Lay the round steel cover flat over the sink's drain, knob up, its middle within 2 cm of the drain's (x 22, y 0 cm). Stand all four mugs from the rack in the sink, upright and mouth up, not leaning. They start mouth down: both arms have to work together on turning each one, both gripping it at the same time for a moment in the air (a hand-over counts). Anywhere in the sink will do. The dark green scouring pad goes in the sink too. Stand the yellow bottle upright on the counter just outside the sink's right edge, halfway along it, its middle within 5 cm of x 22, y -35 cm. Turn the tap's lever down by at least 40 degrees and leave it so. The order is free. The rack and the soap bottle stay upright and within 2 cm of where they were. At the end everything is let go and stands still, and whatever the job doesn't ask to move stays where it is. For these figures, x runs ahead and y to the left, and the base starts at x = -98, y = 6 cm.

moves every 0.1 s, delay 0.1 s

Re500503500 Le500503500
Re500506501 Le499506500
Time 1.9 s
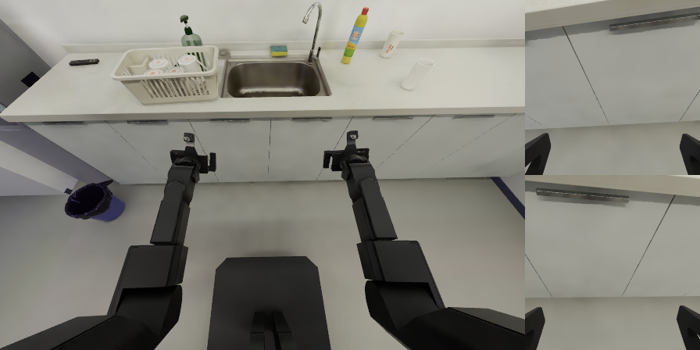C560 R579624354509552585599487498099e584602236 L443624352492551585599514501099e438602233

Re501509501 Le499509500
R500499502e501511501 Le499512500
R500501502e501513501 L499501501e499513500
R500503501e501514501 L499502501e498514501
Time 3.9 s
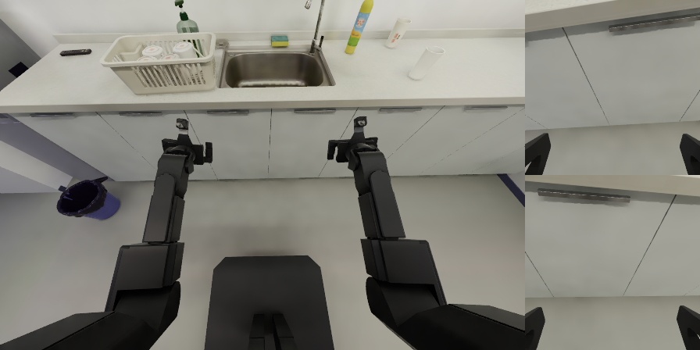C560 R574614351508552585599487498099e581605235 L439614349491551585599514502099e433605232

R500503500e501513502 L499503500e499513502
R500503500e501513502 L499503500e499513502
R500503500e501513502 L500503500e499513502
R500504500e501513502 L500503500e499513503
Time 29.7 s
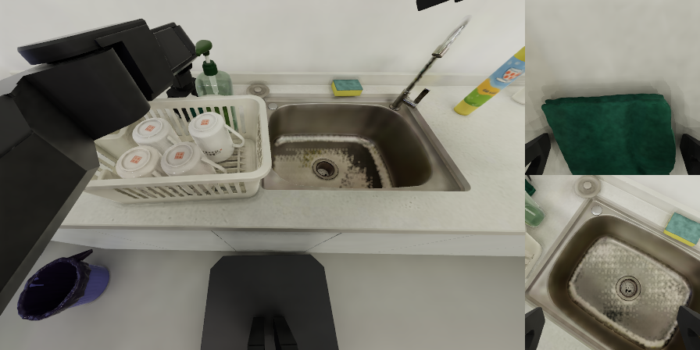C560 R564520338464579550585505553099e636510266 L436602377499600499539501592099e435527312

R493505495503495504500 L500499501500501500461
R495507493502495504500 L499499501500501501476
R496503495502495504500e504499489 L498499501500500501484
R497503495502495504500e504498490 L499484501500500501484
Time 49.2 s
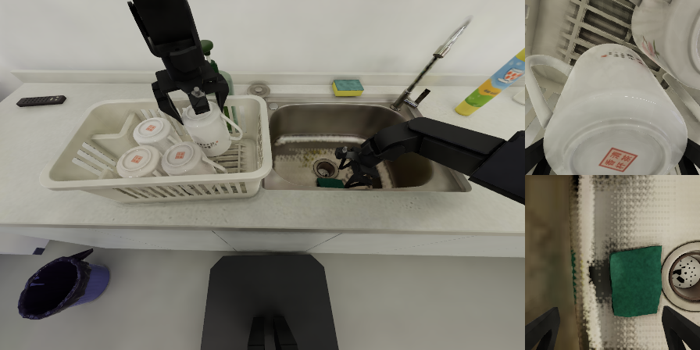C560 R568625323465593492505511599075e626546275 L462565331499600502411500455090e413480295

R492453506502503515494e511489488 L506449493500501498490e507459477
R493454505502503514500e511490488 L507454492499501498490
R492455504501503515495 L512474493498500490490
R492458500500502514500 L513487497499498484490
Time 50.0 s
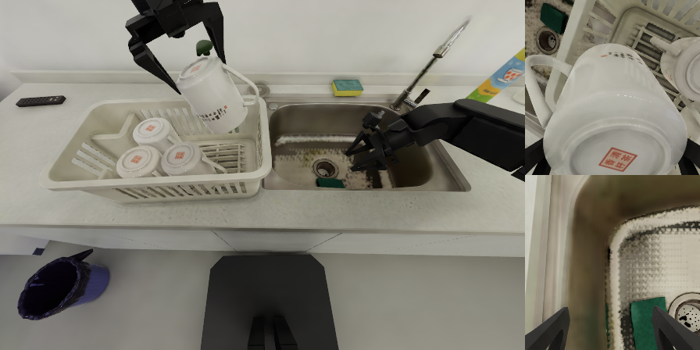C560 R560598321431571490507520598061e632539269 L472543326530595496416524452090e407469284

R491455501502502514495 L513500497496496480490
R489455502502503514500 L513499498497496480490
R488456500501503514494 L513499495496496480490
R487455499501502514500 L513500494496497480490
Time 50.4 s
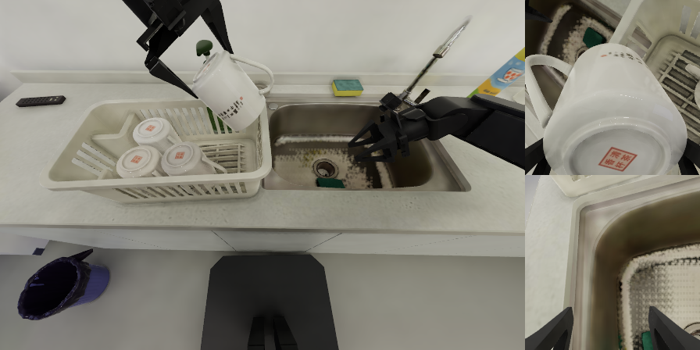C560 R556585319418556491507525597055e634536266 L478542326555583494428544446090e400476283

R486455498502502514495 L513500493496497480490
R484455498502502514500 L513499492496497480490
R482455496501501513500 L513499493496498482490
R480457495501501511500 L512498492496498482490e484530498
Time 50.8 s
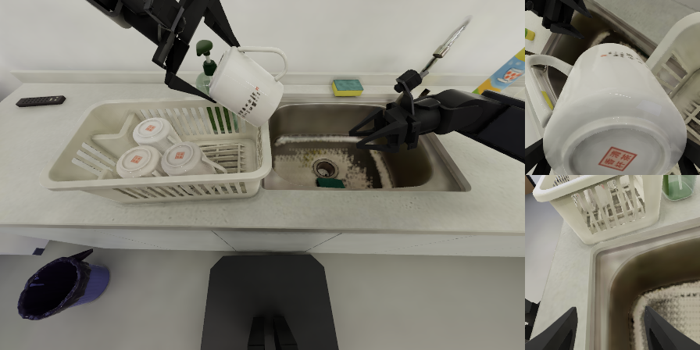C560 R550571318408539494506529596050e636535264 L484542325576565494445558440090e394485282

R486465496503500507500 L509498493498499487490e488524498
R485465494503500508500e502500495 L508498493497498486490
R481460495502502511500e502501496 L511496494497498484490
R483468492502500509500 L508498493498499488490
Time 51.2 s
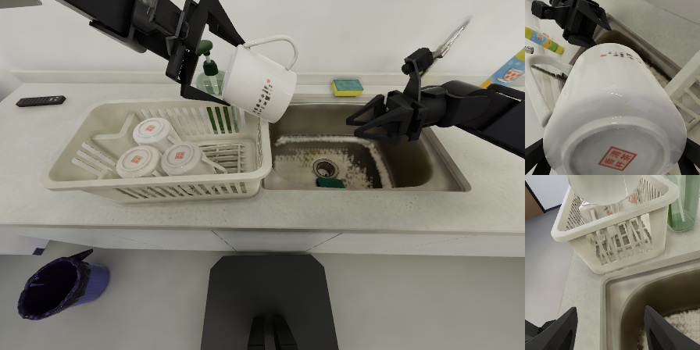C560 R544561317404529496505530595050e636534264 L489542325587548495460566436090e390494283

R481471490501499508500 L507500492497499488490
R478466493500501510500 L511495493497498483490
R481470491501499508500 L508496493498499487490
R480470490502499508500 L507501491497499489490
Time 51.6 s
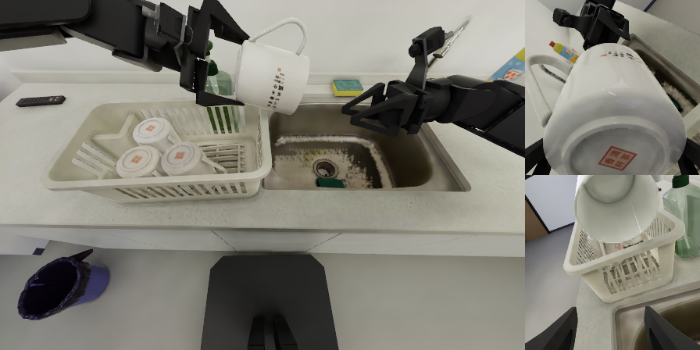C560 R537552315402519499505532595050e636535263 L493541324595531497475570433090e389501283

R479469493501500509500 L508495493498498486490
R479468489502498509500 L507496492498499486490
R486477492502498506500 L503499492498500492490
R489479494502499505500 L503497493499500494490
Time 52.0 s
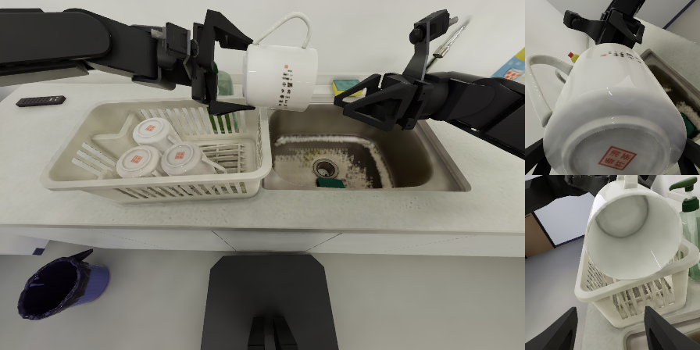C560 R531546313401510499503534594050e635536265 L497542323599517499487571431090e388507284

R490479496501500505500 L504494495500500493490
R489478493502499505500 L504496493499500492490e497516498
R490480494502499505500 L504498493498500493490e497515499
R492481494502498504500 L504496493499500494490
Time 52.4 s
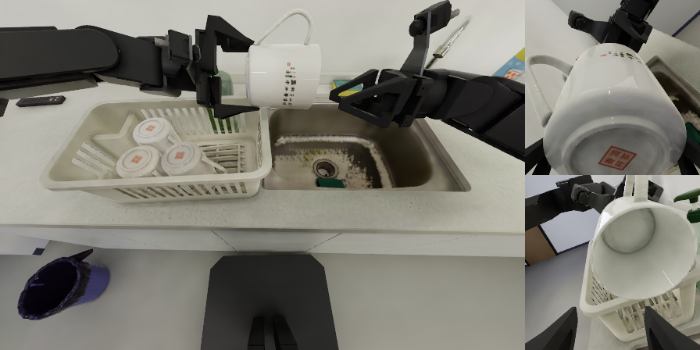C560 R528542312400506501503535594050e634537266 L498541323600509500493571429090e388511284

R493482495502499504500 L503494494500501495490
R493482496502499504500 L503494494500501495490
R493482495502499503500 L504496494500501495490
R493483496502499503500 L504496493500501495490
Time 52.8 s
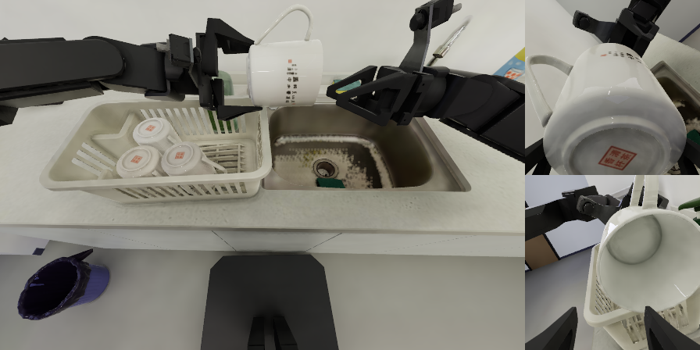C560 R525540312400503501502535593050e634537266 L499541323600505501498570429090e388513285

R496484495503498503500 L503495493500501496490
R498485497503499502500 L503495492500502497490
R499487498 L502495493
R499487497503499502500 L502495494
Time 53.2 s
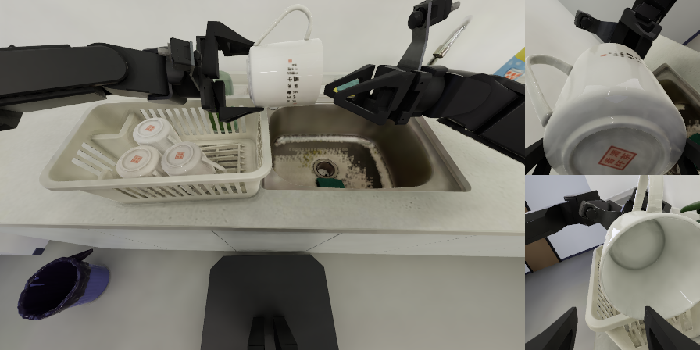C560 R524539311400502501501536593050e634538267 L499541323600502502500570429090e388514285

R499487498503499502500 L502496494
R499488499 L501497495
R499491498 L501499497
R499495498
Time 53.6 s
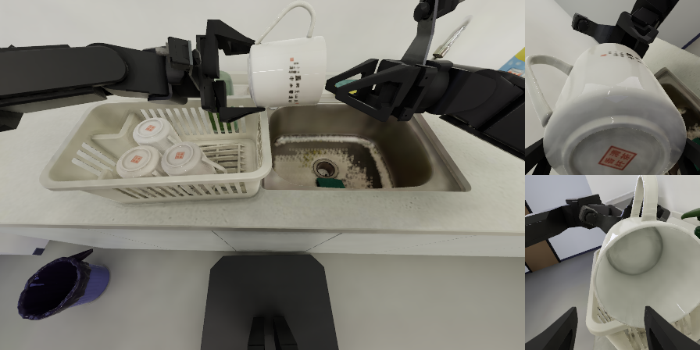C560 R524537311400500501501534594050e634537267 L500540321600501500500570429090e388515285

R499498499
hold
hold
hold
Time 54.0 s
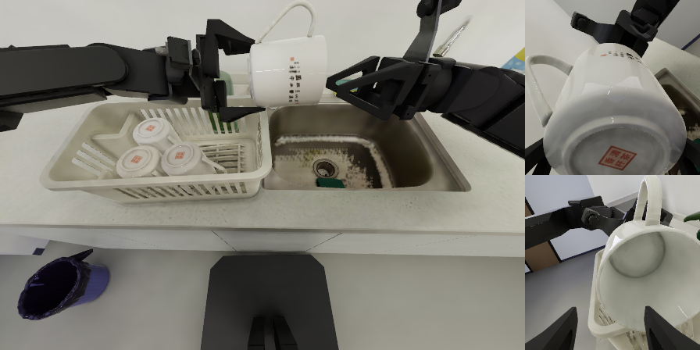C560 R524536311400500500500533594050e633536268 L500540321600501500500570429090e388515285

hold
R492492498499499495500
R485484495499498489500
R482486492502497493500
R485498492
R490510497
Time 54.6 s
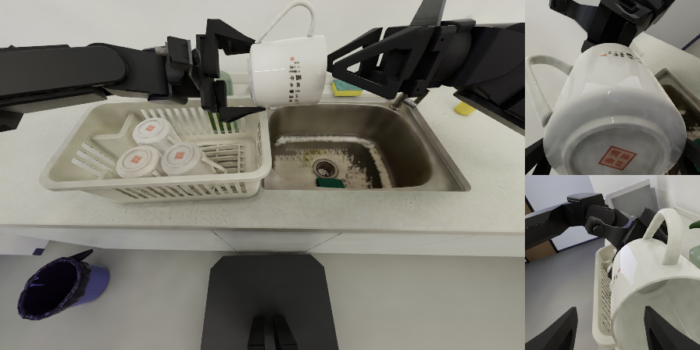C560 R519529310400508499502532595050e632533271 L500540321600500500500570429090e388515285

R492509499
R492509500
R491508499
R492508499
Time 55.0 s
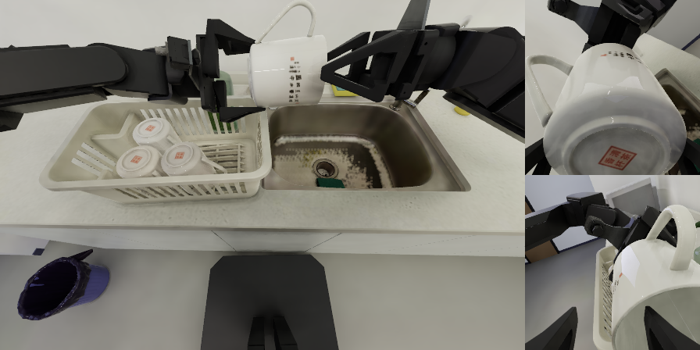C560 R516530310400508499501533594050e630534273 L500540321600500500500570429090e388515285

R495508499
R498507499
R500507500500500499460
R500507500500500499460
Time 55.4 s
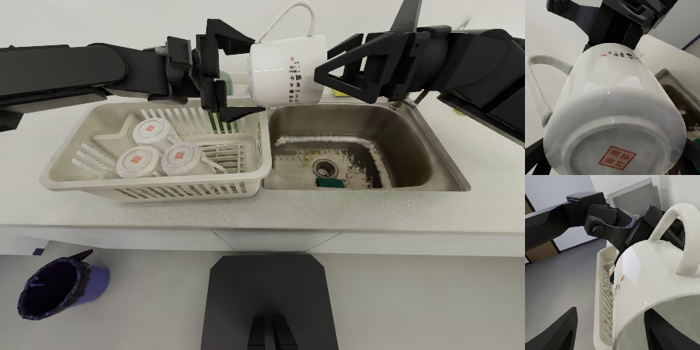C560 R515530310400507498501534594043e630535275 L500540321600500500500570429090e388515285

R500508501500501498464
R500507499500500498485 L499502503
R499506499500500498489 L499502503
R500506499500500499489 L499502502
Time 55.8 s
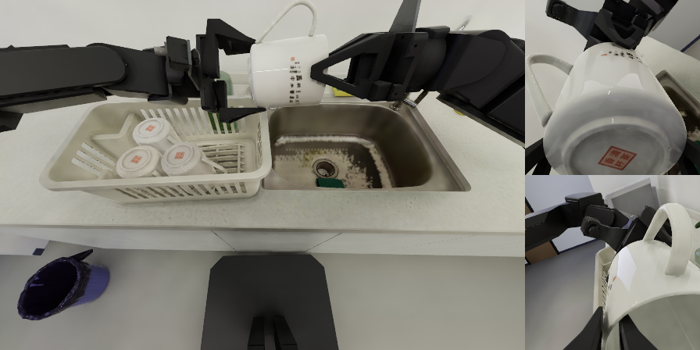C560 R515530310400507499502534594012e630535275 L500539320600500499500570429090e387515285

R500505498500500499489 L499502501
R500504499
R500504498
R500504498
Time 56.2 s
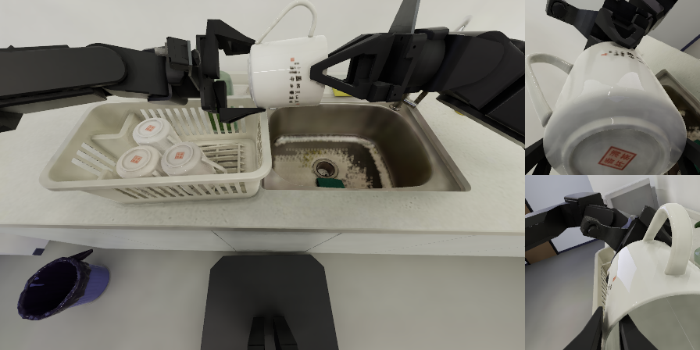C560 R514531310400507500502534594012e630535275 L500540321600500500500570429090e387515284

R500503499
R500503499
R500503499
R500503499
R500503499
R500503499
R499502499
R499502499
R500502499
R500502499
R500502499
R500502499
R500502499
R500502499
R514506502500500497490 L500500500500500500514
R528510505499500494490 L500500500500500500511
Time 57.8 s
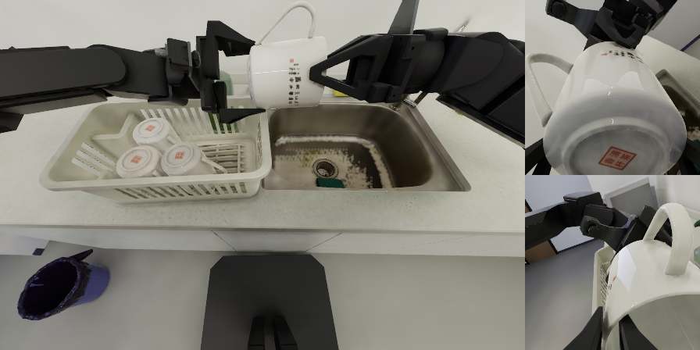C560 R515531310400509499502533594011e630535274 L500540320600500499499570429090e387515284

R537510512498503494490 L500500502500499500510
R536511522498505493494 L489502501500499502500
R531512526498505492494 L477506499500500504500
R529509528499506492494 L469506500501499504500
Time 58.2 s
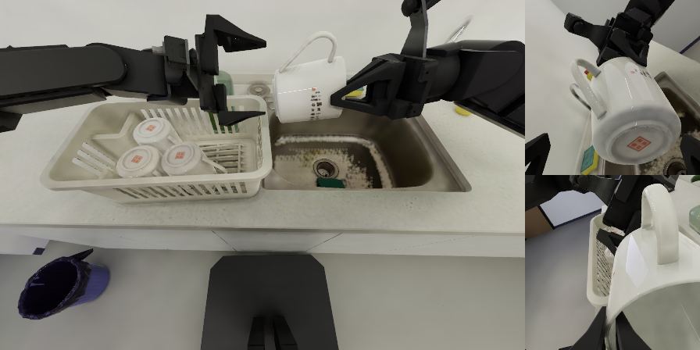C560 R526542310403526495505534594007e634531268 L499539320600500498499570428100e387514284

R529506528500506492494 L471506501501499507500
R531506528500506492494 L476509499500500511500
R530507529500506492494 L478507499500501512500
R530508529501506491494 L477507499500500512500
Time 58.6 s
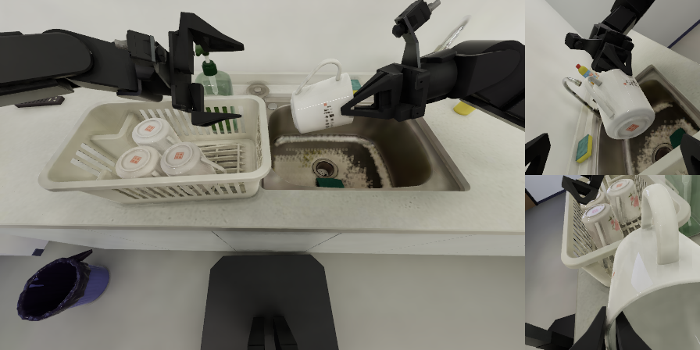C560 R535552316410543496512535593007e635529267 L489540318600509496491569428100e382511277

R530508529502506491494 L476508499501500512500
R529507528501506492494e500500500 L477508498501500512500
R530508528501506491494e499501501 L477508499500500512500
R528507529502505492494 L477508498500500512500
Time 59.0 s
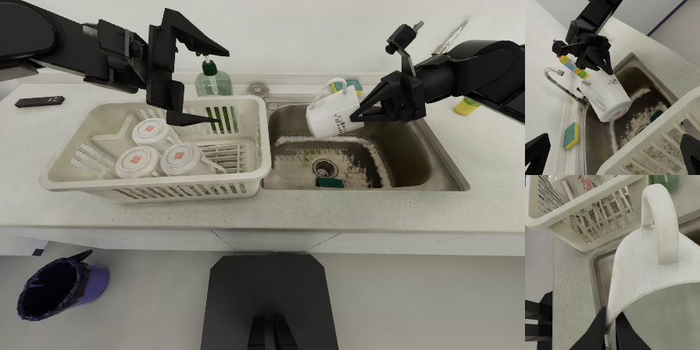C560 R546561322420560497521533592007e635528267 L482541316597523493479566428100e379506272

R527507528502505492494 L476508499500500512500e493496487
R527508529501505492494 L476507498500500512500e493497487
R524507528501505492494 L478504500501499511500
R523507529502505492494 L477505499501500511500
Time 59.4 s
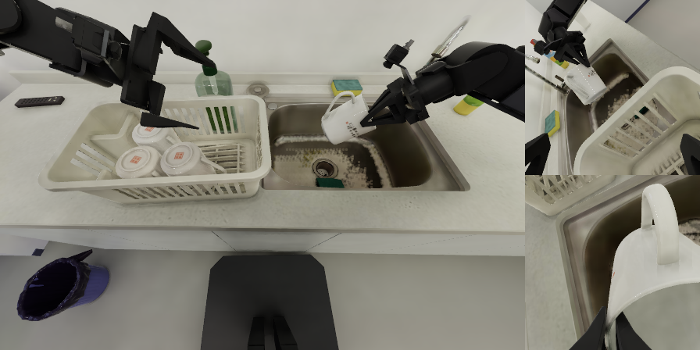C560 R558571329432574498529529591007e635528268 L474543313592538490467561428100e377503268

R524507528502504492494 L477505499501500511500
R524508529502505492494 L476506499501500512500
R523508529502505492494 L477506498501500512500
R523508528502504492494 L477506498500500511500
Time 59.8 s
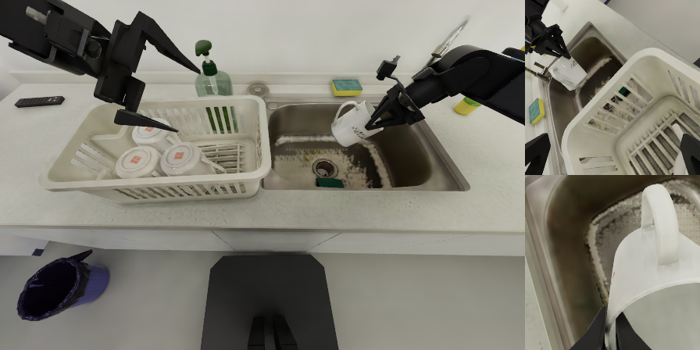C560 R568580335447585499536523590007e633529272 L467544312585552489456556430100e376500265

R523508528502505492494 L476507497500500511500
R524508528502505491494 L476506497500499511500
R524509527501504491494 L476506497500500512500
R522509529502505492494 L477507497500500512500
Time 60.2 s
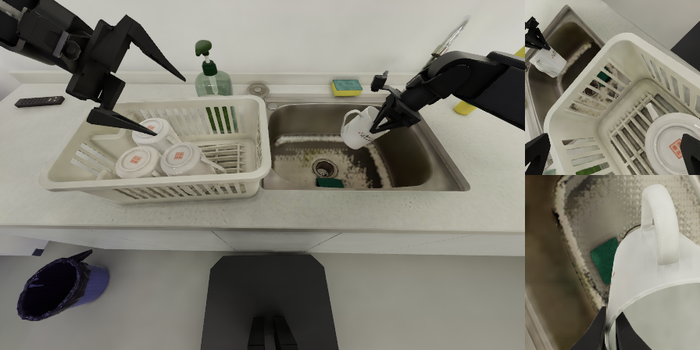C560 R579590341465594498541517590007e630530276 L459546310576564487447549430100e375497263

R521510529502505492494 L478506497499500511500
R520512526502505492494 L477507496500501511500
R520514525502505492494 L478507496500500511500
R517515523502504493494e487499517 L478508495499500511500
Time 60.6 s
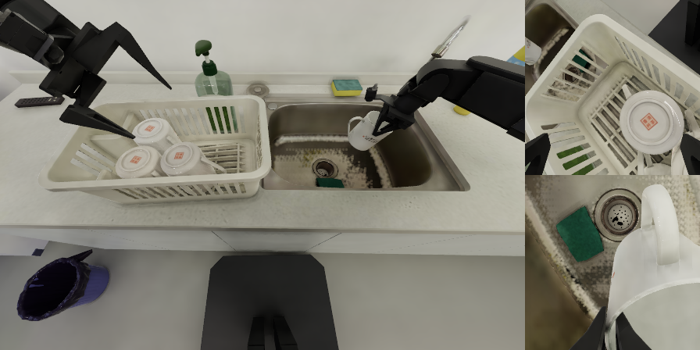C560 R588599347483598498545510589007e625531281 L451547308566574485439540431100e375495261

R515519522502504496494e486501516 L480509495500501512500
R513520520502504498494 L482510494499501511500
R513522520502505499494 L483511493500502511500
R509515514501504500494 L489509494499502508500
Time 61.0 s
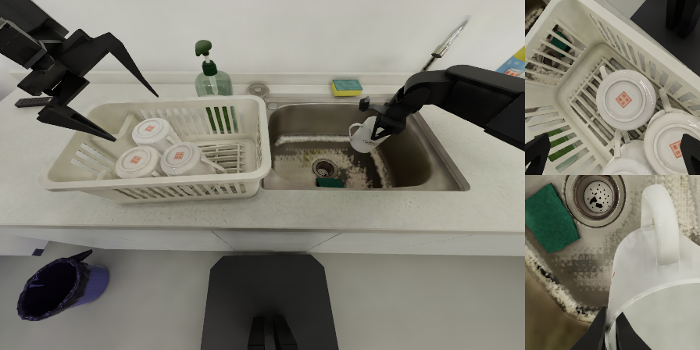C560 R595610352493600499546504589007e620533287 L444549308554582484434530431100e375493260

R507518512501505500494 L490510493499502508500e504487499
R508523514502504499494 L487513494500502511500e506484500
R508529514501504499494 L484514493499503513500
R504518511501504500494 L492511494499503509500
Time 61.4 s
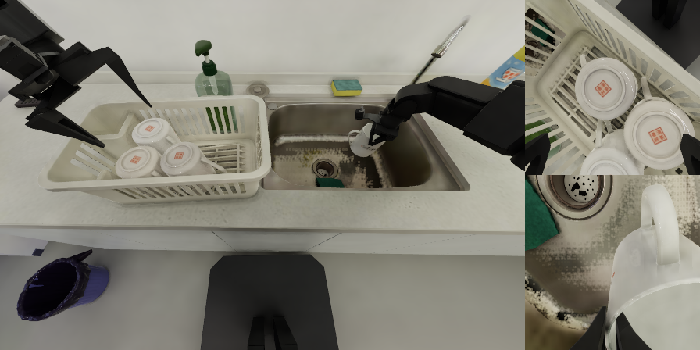C560 R598620354498600498547502588007e615537291 L438552306545588483431523432100e376489259

R504515510502505501494 L493513493499503509500
R504514512503504502494 L490515493499503510500e507490505
R508516510502505501494 L490517494499503511500e508489507
R502512509502504501494 L492512495499503509500
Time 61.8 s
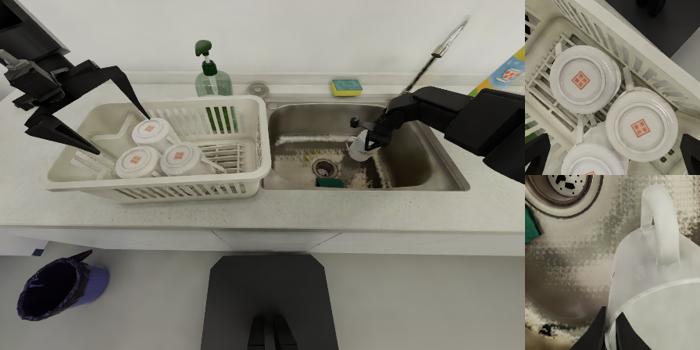C560 R601629356501600498547501588007e610541295 L435557305536592481428514433100e378487261

R499507509502503502494 L494512495499503507500
R499503509502503503494 L493514496499503508500
R499502509502504502494 L495514495499503508500
R499501508503504502494 L496513495499502507500
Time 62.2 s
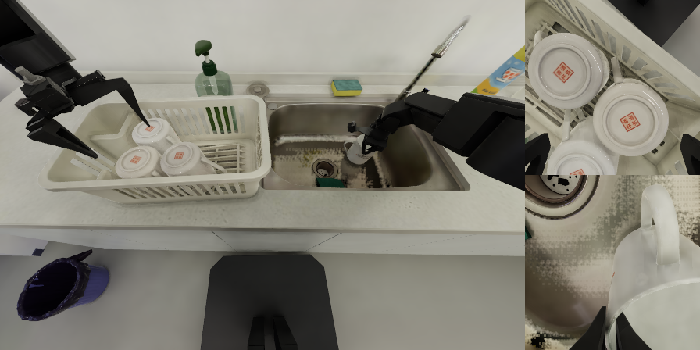C560 R601634356502600497548502588007e606543297 L432559305528594481425509434100e379486262

R498502507503503503494 L496513493498502505500
R498502507502503503494 L496514492497502505500
R498503507502503503494 L496514493497502506500
R498504506502503503494 L497513494497502505500
